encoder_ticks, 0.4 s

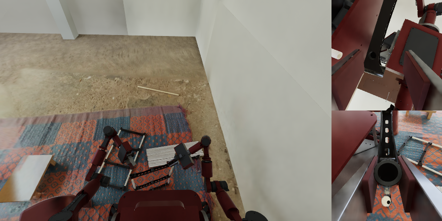R joints 144 -92 -91 -77 70 123 -60, 404 -76 437, -25 78 -57, 95 31 0, 19. L joints -133 -90 110 -69 -108 125 -38, 384 182 464, -80 -58 -14, 10 -35 93, 41. Camera -50 1 1460, 68 -4 -73, -3 -100 3
3686,999,1010,1167,2843,3452,1368,19,536,1027,3297,1267,817,3470,1614,41

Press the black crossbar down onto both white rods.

3686,999,1010,1167,2843,3452,1368,0,514,1126,3362,1076,792,3385,1205,41
